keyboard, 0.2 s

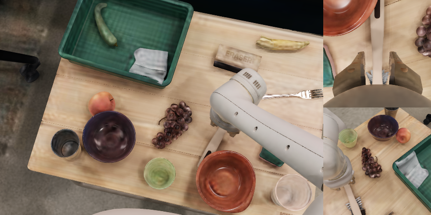R 173 1269 335, 0 100 1, -86 0 51, 46. Camera 1319, 0 96 29, 100 0 0

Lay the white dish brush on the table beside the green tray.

> f14 x1
